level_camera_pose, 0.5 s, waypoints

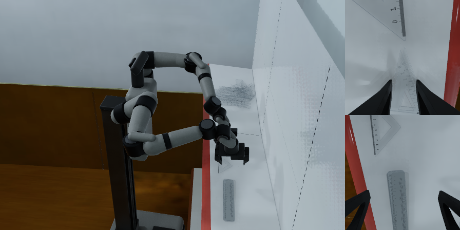R 250 1052 1191, 16 96 22, 98 -12 -17, 89. L 237 1154 1425, -2 100 9, -97 -5 24, 32. Base. Camera 1170, 0 56 83, 100 0 0
R563763548516596522598488483089 L559789606498600509403495524032 B500500500

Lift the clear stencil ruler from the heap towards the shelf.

L558789606497600510403495524043
